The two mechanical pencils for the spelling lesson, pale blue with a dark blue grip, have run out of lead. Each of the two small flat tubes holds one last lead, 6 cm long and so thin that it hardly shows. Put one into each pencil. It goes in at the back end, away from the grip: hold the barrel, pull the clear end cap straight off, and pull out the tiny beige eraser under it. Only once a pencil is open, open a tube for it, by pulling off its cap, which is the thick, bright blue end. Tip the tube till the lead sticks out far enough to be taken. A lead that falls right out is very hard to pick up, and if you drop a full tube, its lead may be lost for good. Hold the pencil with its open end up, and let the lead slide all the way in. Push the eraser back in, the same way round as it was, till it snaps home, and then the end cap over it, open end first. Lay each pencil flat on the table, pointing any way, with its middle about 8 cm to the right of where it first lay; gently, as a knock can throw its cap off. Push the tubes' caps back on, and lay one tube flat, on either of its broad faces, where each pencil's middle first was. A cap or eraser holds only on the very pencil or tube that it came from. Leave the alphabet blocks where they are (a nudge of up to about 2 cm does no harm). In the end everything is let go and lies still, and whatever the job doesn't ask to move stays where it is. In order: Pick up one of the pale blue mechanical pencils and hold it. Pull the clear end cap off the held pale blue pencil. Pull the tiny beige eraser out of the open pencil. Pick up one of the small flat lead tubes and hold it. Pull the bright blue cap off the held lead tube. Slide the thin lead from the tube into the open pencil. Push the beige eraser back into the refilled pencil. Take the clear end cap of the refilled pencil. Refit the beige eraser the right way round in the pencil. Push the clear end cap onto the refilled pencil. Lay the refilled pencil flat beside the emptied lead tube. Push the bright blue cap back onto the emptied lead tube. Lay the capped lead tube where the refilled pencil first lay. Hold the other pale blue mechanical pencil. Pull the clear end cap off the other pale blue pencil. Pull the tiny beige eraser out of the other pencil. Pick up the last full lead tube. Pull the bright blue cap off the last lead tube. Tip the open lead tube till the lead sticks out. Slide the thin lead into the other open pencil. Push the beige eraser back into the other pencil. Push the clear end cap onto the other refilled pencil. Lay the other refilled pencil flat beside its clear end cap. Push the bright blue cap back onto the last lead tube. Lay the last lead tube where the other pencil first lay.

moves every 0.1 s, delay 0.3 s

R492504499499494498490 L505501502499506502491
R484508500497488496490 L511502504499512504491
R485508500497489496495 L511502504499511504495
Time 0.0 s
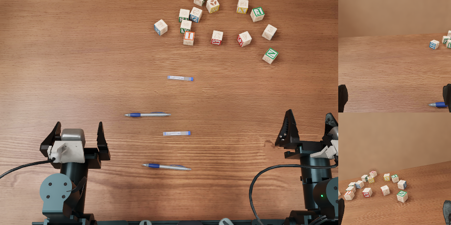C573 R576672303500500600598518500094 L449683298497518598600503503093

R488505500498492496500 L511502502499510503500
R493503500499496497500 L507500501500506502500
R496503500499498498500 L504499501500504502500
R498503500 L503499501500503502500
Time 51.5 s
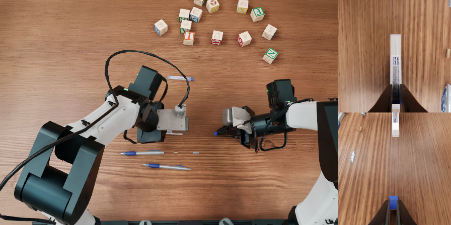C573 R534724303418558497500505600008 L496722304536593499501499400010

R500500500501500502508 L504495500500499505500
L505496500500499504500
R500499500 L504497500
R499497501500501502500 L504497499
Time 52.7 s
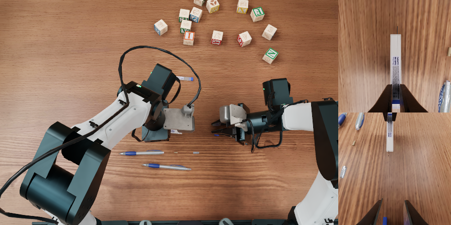C573 R529722306414550500500499600021 L496720304522597501502500400010

R487495492496500504500 L503498499
R490497491496500502500 L502499499
R491499489495500502500
R490501489496500502500
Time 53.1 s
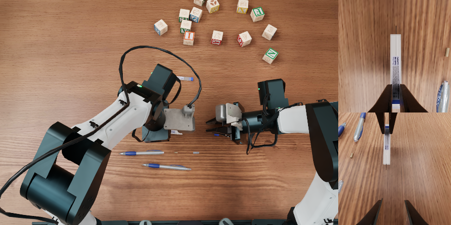C573 R525720307411546501500499600021 L497720304522597500502500400010

R491501490496500502500
R494502489494500501500
R496502490495500500500
R497502491496499500500
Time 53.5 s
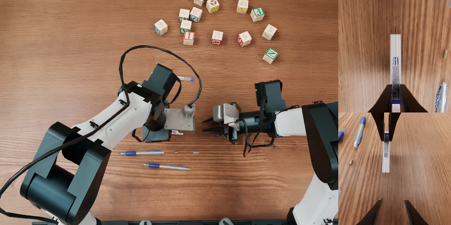C573 R523720307410544501500498600021 L497719303523597500502499400010

R497502491496499500500
R497502491497499500500
R498503492497500499500
R499502495
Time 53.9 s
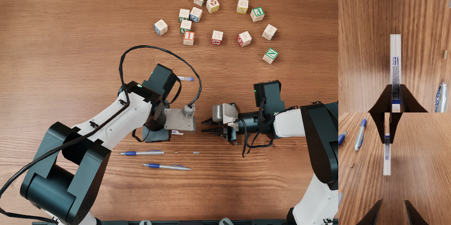C573 R522720306410543501501500600021 L497719303523597500502499400010

hold
hold
hold
hold
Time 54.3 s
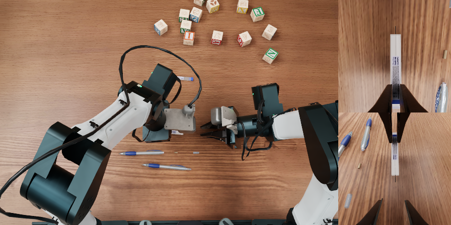C573 R522720303410543498500504600021 L497719303523597500502499400010

hold
hold
hold
hold
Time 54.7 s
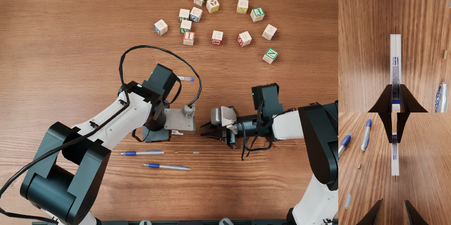C573 R522720303410544499500504600021 L497719303523597500502499400010

R500498501
R500498501
R500498501
hold
hold
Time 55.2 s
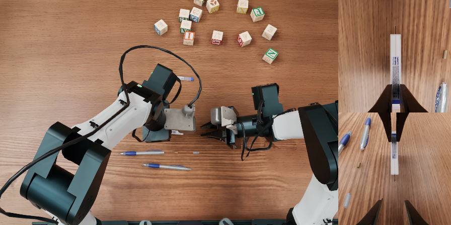C573 R522721304410544499501503600021 L497719303523597500502499400010

L501501501500501498500
L502502501500501496500
L502504500500501492500
L501506498499501490500
L497507497499501487500
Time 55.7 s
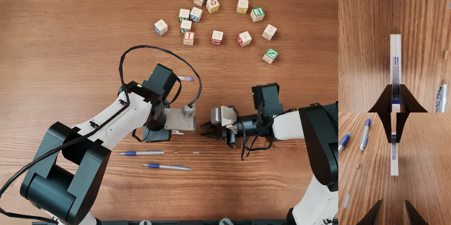C573 R522720304410544499501503600021 L498719304524597500502500400010

L496506498499501485500
L496505496498501484500
L496504495498502484500
L497502495498501487500
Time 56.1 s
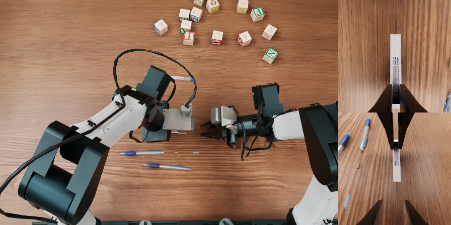C573 R522720304410544499501503600021 L499722304535594501502501400010

L499499494498501488500
L504492495498501493500
L506487497499501498500
L507484500
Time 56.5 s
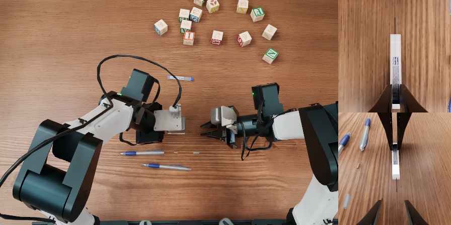C573 R522720304410544499501503600021 L498723304548588501502500400010

L509482505
L508484508503500499500
L506488507
L504491507
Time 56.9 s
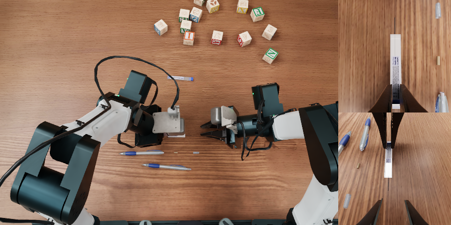C573 R522720304410544499501503600021 L498722302550586498502496400010

L503492506
L503492506
L503492506
L503493506
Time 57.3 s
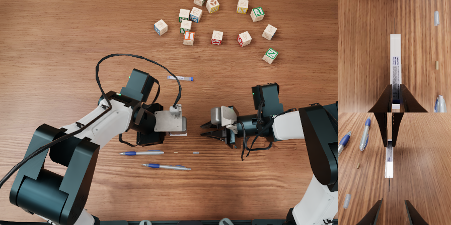C573 R522720304410544499501503600021 L499720302551586498501497400010

L502496504
hold
hold
hold
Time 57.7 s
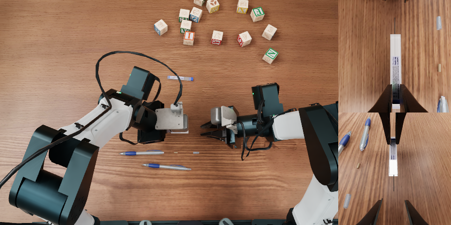C573 R522720304410544499501503600021 L500719303551586500502499400010

R496500502
R492499503
R490499503
R490500503
R491501503
R491502502
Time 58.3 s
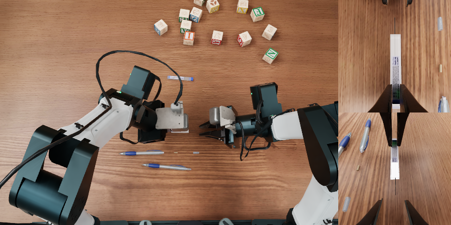C573 R521720304410544499500502600021 L500718304551586500502499400010

R494503501
R495504500
R496504499
R497505499
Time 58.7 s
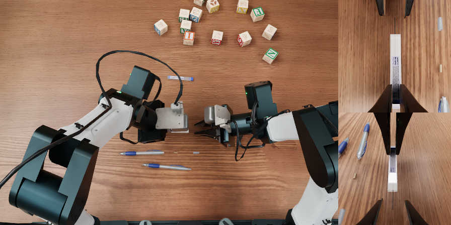C573 R517719304410543499499501600021 L500718304551586500502499400010

R499505498
R500505498
R500505498
R500505498
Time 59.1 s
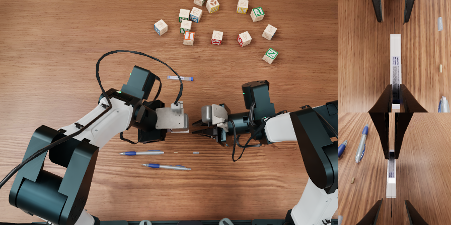C573 R516719305410543499500501600021 L500718304551586500502499400010

R500505498
R501505497
R501505497
R501505497
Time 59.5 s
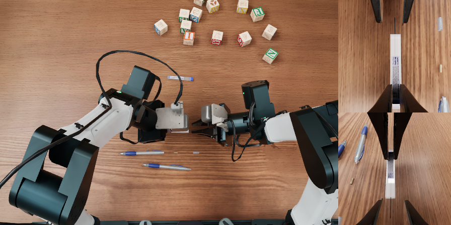C573 R516719305410544500500501600021 L500718304551586500502499400010

R501504498
R501504498
R500502499
hold
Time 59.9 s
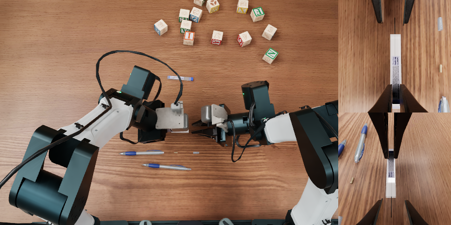C573 R516719305410544500501502600021 L500718304551586500502499400010

hold
R500501500500500500492
R500501500500500500492
R500500500500500500488
R500500500500500500490
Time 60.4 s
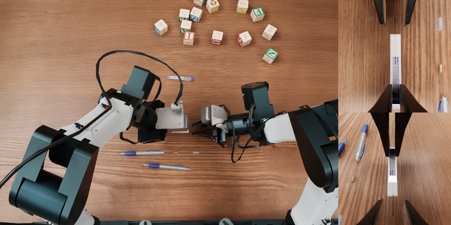C573 R516720304410544499501503600020 L500718304551586500502499400010

R500499500500500500493
hold
hold
hold
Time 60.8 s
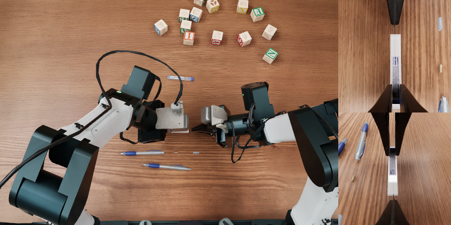C573 R516720304410544499501503600001 L500718304551586500502499400010

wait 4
R501500500
R503500499
R506500499
R509500499
R513499499
R517498501502499501500
R519497502504499501500
